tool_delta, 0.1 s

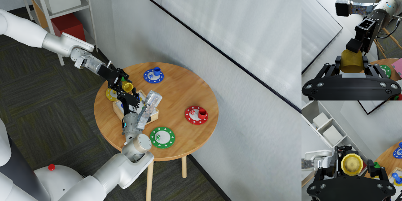R -75 692 661, -16 -4 99, 76 64 15, 58. L -84 694 683, 77 1 -64, -48 68 -56, 36. Camera 911, 2 75 66, 100 -2 0

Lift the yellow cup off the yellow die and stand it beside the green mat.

R501500506500500500496 L500500500500500500488
